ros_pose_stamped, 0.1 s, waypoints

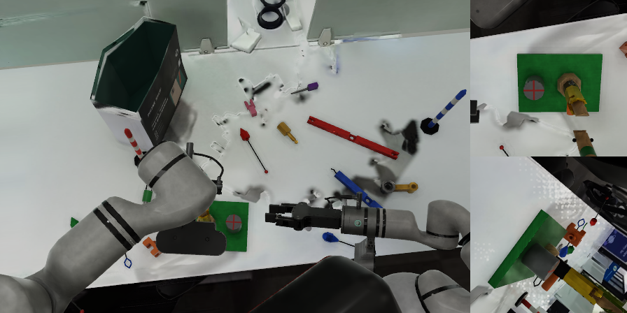R 252 -139 136, 66 72 -22, -35 56 75, 39. L 356 -31 238, 20 -16 -97, 61 79 0, 11. Camera 124 49 1017, 30 -20 -93, -57 -82 0
right_pose: {position: {x: 0.2517, y: -0.1386, z: 0.1362}, orientation: {x: 0.023, y: 0.782, z: 0.469, w: 0.410}}
right_gripper: {position: 0.0392}
left_pose: {position: {x: 0.3560, y: -0.0311, z: 0.2381}, orientation: {x: 0.319, y: 0.939, z: -0.042, w: 0.121}}
left_gripper: {position: 0.0106}

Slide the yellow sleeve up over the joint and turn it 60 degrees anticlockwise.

right_pose: {position: {x: 0.2602, y: -0.1299, z: 0.1282}, orientation: {x: 0.118, y: 0.767, z: 0.521, w: 0.356}}
right_gripper: {position: 0.0402}
left_pose: {position: {x: 0.3557, y: -0.0312, z: 0.2381}, orientation: {x: 0.320, y: 0.939, z: -0.041, w: 0.121}}
left_gripper: {position: 0.0000}
